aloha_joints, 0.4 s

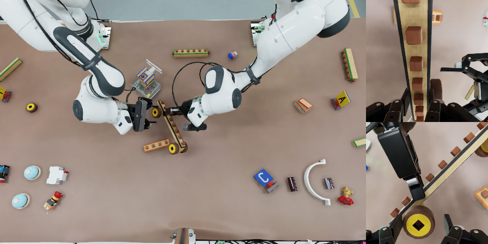R joints -10 34 41 -114 34 139 -73, 480 -111 118, -27 63 -73, 89 -14 -44, 67. L joints -5 47 -47 -105 -39 162 -11, 474 -53 113, -10 -76 -65, 28 -64 71, 31. Camera 861 37 1038, -35 -2 -94, -1 100 -2
[-0.083, 0.826, -0.815, -1.838, -0.677, 2.831, -0.194, 0.36, -0.178, 0.593, 0.721, -1.985, 0.593, 2.419, -1.269, 0.77]

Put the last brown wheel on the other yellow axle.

[-0.085, 0.827, -0.814, -1.829, -0.673, 2.833, -0.194, 0.00, -0.235, 0.522, 0.723, -2.012, 0.609, 2.349, -1.255, 0.76]
